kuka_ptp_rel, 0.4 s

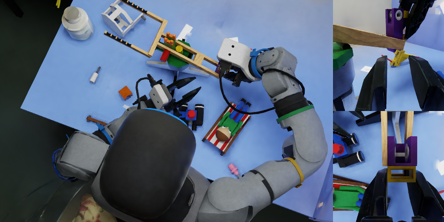R joints -74 -50 57 9 29 38 67, 312 -66 134, -1 50 -87, 100 -2 -2, 20. L joints 3 23 -30 -6 -12 -21 -8, 259 0 116, 75 -64 16, -65 -76 0, 24. Camera -14 -32 1008, 20 8 -98, 36 -93 0

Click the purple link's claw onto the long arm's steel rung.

R: PTP_REL {A1 0.19, A2 0.09, A3 0.05, A4 0.26, A5 -0.03, A6 -0.31, A7 -0.09}
R: GRIP(0.0)
L: GRIP(23.5)
